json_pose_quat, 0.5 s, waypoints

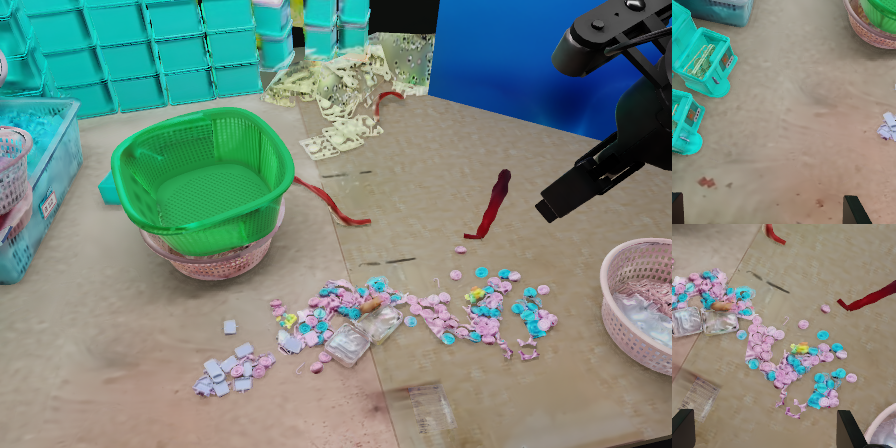R 396 -265 360, 42 7 -90, 39 -91 11, 81. L 346 352 382, 45 0 -90, -3 -100 -1, 88. Camera 60 45 712, 69 -15 -71, -22 -98 0
{"right": {"position": [0.396, -0.265, 0.360], "rotation": [0.013, 0.954, 0.207, 0.218], "gripper": 0.081}, "left": {"position": [0.346, 0.352, 0.382], "rotation": [0.002, -0.973, 0.017, -0.229], "gripper": 0.088}}

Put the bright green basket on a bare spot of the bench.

{"right": {"position": [0.494, -0.131, 0.333], "rotation": [0.041, 0.852, 0.492, 0.174], "gripper": 0.073}}
